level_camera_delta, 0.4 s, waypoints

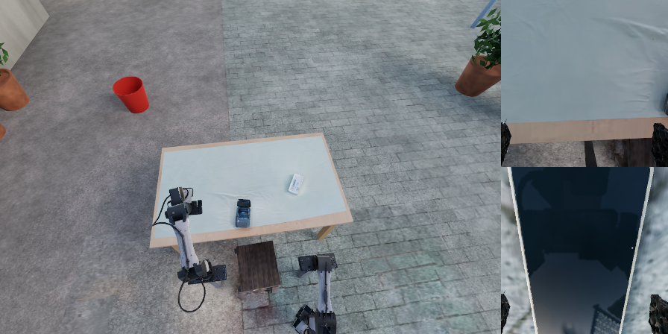R 368 1868 -42, 0 100 2, -74 -1 67, 93. L -303 1095 450, -1 89 46, 100 -2 7, 94. Camera 1910, 0 85 53, 100 0 0

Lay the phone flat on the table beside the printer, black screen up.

R501527496500501500501 L500500500500500500501
